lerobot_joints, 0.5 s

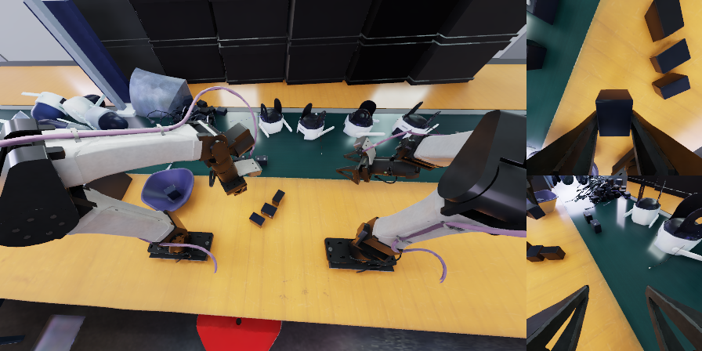R joints -28 88 42 -39 -59 -84, 279 -267 115, 45 73 -51, 85 -52 0, 72. L joints -43 79 51 -56 1 16, 176 114 103, 7 -9 -99, -85 -53 -1, 40. Camera -93 -5 594, 54 5 -84, 5 -100 -3
{"right_j1.pos": -28.3, "right_j2.pos": 88.4, "right_j3.pos": 42.1, "right_j4.pos": -38.5, "right_j5.pos": -59.1, "right_j6.pos": -83.7, "right_grip.pos": 81, "left_j1.pos": -42.7, "left_j2.pos": 79.2, "left_j3.pos": 51.4, "left_j4.pos": -55.8, "left_j5.pos": 1.0, "left_j6.pos": 15.6, "left_grip.pos": 44}

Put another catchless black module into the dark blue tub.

{"right_j1.pos": -28.3, "right_j2.pos": 88.4, "right_j3.pos": 42.1, "right_j4.pos": -38.5, "right_j5.pos": -59.1, "right_j6.pos": -83.7, "right_grip.pos": 81, "left_j1.pos": -22.7, "left_j2.pos": 65.7, "left_j3.pos": 46.5, "left_j4.pos": -65.3, "left_j5.pos": 2.6, "left_j6.pos": 28.0, "left_grip.pos": 33}
